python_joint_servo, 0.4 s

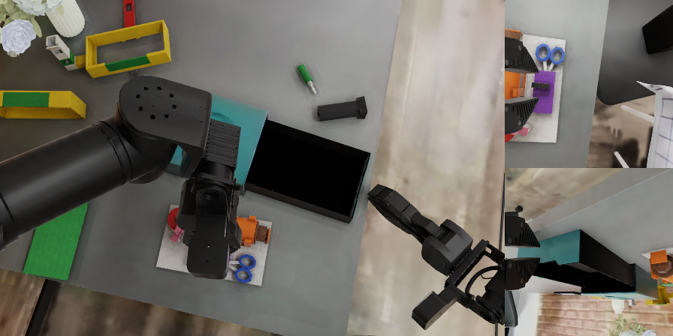R joints -10 -79 64 -125 36 19 -15, 402 -172 33, 77 54 -34, 28 19 94, 13. L joints 72 147 59 -95 6 -44 -73, 338 127 93, -20 4 -98, 21 98 0, 31. Camera 197 81 901, 31 -4 -95, -12 -99 0
right.servo_j([-0.170, -1.371, 1.118, -2.182, 0.621, 0.331, -0.263])
right.gripper.move(0.013)
left.servo_j([1.264, 2.564, 1.036, -1.665, 0.096, -0.772, -1.269])
left.gripper.move(0.031)

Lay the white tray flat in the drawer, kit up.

right.gripper.move(0.012)
left.servo_j([1.275, 2.589, 1.046, -1.630, 0.072, -0.861, -1.269])
left.gripper.move(0.030)
